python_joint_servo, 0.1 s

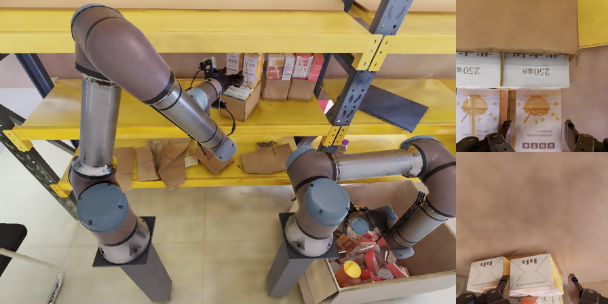R joints 4 -2 88 -33 56 -90, 316 -788 -551, 59 -46 -66, 7 -79 61, 71. L joints 34 -66 125 -231 -62 -3, 564 -70 183, 88 -46 -11, 46 89 0, 65. Camera -334 -3 660, 68 -4 -73, -4 -100 2
right.servo_j([0.071, -0.033, 1.532, -0.581, 0.978, -1.574])
right.gripper.move(0.071)
left.servo_j([0.597, -1.152, 2.177, -4.033, -1.079, -0.050])
left.gripper.move(0.065)

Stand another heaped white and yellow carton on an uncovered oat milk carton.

right.servo_j([0.071, -0.048, 1.536, -0.574, 0.978, -1.574])
right.gripper.move(0.072)
left.servo_j([0.553, -1.205, 2.270, -4.069, -1.035, -0.057])
left.gripper.move(0.066)
